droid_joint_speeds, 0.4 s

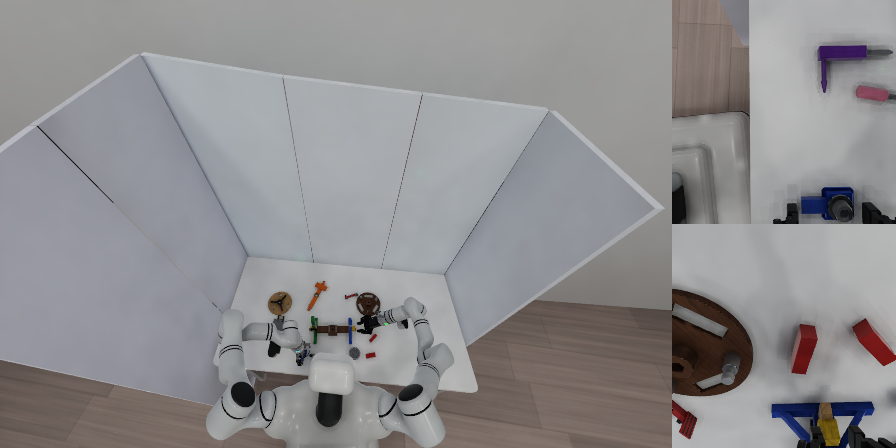R joints 36 99 -98 -42 -94 -77 -102, 348 -126 65, 0 66 -75, -100 0 0, 28. L joints -56 -89 160 96 119 63 -349, 232 146 33, 0 0 -100, 100 -8 0, 61. Camera -51 -41 1334, 63 2 -77, 2 -100 -2

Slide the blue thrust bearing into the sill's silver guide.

[0.00, 0.00, 0.00, 0.00, 0.00, 0.00, 0.00, 0.55, 0.22, -0.14, -0.19, -0.11, 0.16, 0.16, 0.18, 0.00]
